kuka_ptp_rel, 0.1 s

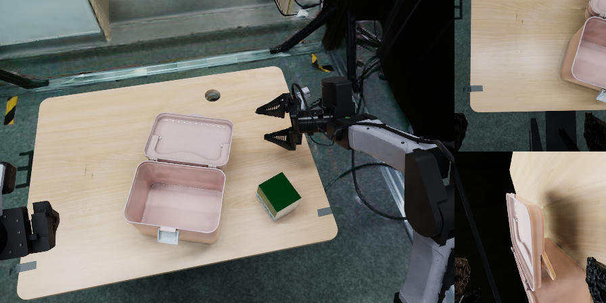R joints 4 122 81 2 -60 66, 496 -125 133, 33 89 -32, -28 -23 -93, 94. L joints 11 76 99 -85 7 11, 270 345 319, 47 -2 -88, -3 -100 1, 94. Camera 72 57 810, 47 -9 -88, -19 -98 0

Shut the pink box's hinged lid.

R: PTP_REL {A1 -0.08, A2 0.11, A3 -0.16, A4 0.44, A5 -0.19, A6 0.11}
